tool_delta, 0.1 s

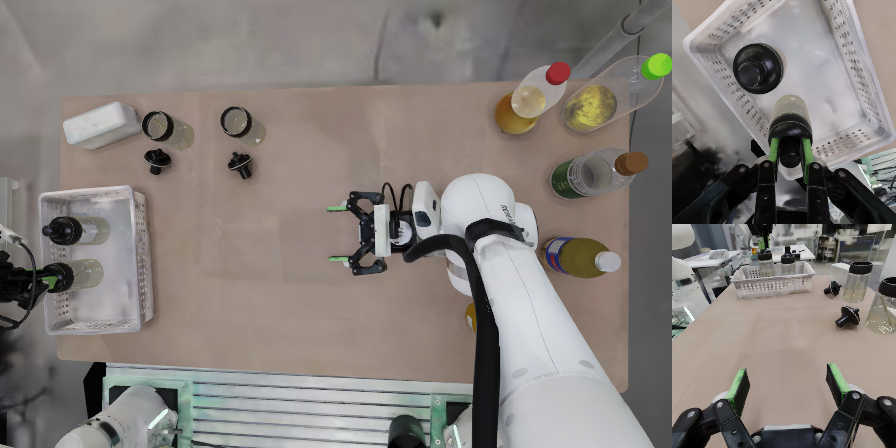R -117 774 -9, -97 24 -3, -4 0 100, 82. L -647 699 -91, 0 100 0, 88 0 -47, 22. Camera 852, -14 99 1, 99 14 0

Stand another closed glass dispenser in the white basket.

R500500500500500500500 L500500505500500500478
